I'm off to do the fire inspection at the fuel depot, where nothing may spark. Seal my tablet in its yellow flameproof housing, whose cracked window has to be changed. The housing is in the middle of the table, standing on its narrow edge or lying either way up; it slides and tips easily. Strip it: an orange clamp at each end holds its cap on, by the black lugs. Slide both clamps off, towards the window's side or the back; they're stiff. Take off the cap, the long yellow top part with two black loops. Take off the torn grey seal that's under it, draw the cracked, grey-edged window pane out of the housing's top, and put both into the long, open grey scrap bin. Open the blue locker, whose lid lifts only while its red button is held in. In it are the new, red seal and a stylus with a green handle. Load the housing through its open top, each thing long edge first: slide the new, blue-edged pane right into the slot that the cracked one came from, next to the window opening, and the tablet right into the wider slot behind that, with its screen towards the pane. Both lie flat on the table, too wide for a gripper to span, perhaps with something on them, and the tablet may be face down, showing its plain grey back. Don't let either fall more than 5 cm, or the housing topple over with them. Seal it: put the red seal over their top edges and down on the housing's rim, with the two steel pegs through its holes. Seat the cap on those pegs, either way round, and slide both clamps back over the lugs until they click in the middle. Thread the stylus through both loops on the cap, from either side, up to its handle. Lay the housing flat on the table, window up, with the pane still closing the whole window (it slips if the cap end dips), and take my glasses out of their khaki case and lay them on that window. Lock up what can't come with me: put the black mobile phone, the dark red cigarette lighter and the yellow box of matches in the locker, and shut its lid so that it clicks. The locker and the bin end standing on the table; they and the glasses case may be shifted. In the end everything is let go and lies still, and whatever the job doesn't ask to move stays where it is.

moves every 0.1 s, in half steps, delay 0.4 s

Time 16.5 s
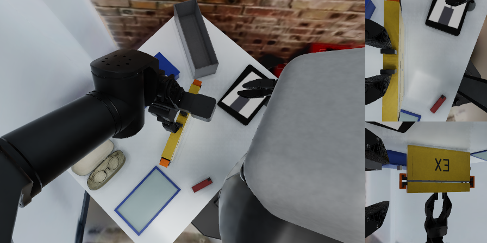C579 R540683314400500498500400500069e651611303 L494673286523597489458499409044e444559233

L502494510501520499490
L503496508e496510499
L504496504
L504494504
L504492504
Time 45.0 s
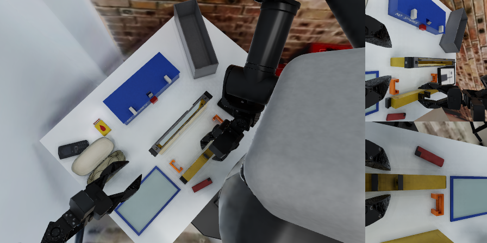C579 R517713263465586464428499570045e559600349 L459682251558556560572500430052e437580164

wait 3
R500470500 L513508512
R500440500 L524516524
R492424500 L534518528
R490448502 L525512520
R483450509503500500464 L525514520
R481438518507500498464 L528518526
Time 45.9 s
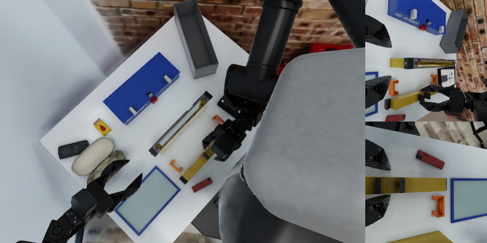C579 R519709263466587464428500570045e559598350 L460683253557556560572500431052e436581165

R470426521506500503474 L535520529
R477452514503500503490 L524512519
R470464524508500500500 L513504506
R463462534514500497500
R445452542516500501500
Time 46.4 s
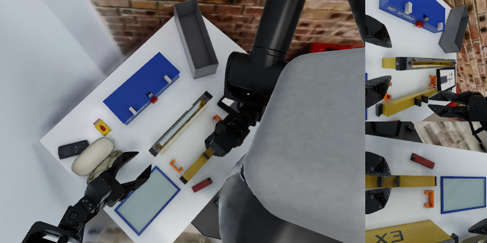C579 R517694265467588466429500570016e560586351 L466688259557556560572500431052e434583172

R462466530510500501500
R460466532511500499500
R463464534513500495500
R453460533511500499500
R463468529510500501500
